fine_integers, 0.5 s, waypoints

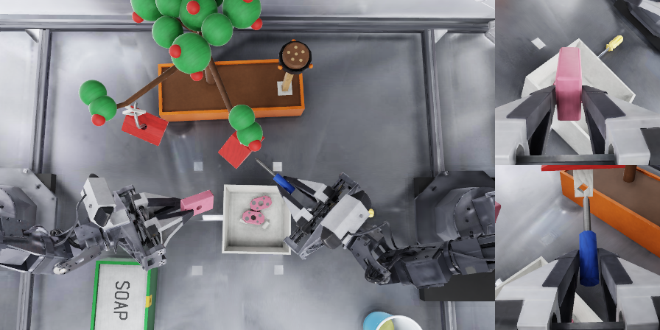R 58 -84 173, 62 70 -35, 75 -66 0, 13. L 17 92 153, 35 -86 -36, -71 -50 50, 18. Camera -6 -5 883, 14 -2 -99, 0 -100 2
5817,-8406,17319,-20588,-9297,-14243,1267,1733,9229,15288,19581,-6278,8972,1768

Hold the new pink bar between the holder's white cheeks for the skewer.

5818,-8406,17314,-20615,-9294,-14238,59,2757,8419,16817,18164,-6881,17008,496
